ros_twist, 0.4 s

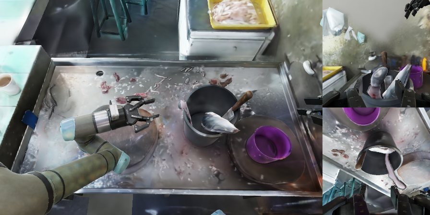R 459 -420 528, 41 49 -77, -77 64 0, 43. L 506 17 357, 40 -91 -12, -91 -38 -16, 58. Camera 165 -36 1015, 47 4 -88, 8 -100 0

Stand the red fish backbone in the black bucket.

right_twist: {linear: {x: 0.000, y: 0.000, z: 0.000}, angular: {x: 0.00, y: 0.00, z: 0.00}}
right_gripper: {position: 0.044}
left_twist: {linear: {x: -0.025, y: 0.042, z: 0.033}, angular: {x: 0.05, y: 0.12, z: 0.08}}
left_gripper: {position: 0.058}
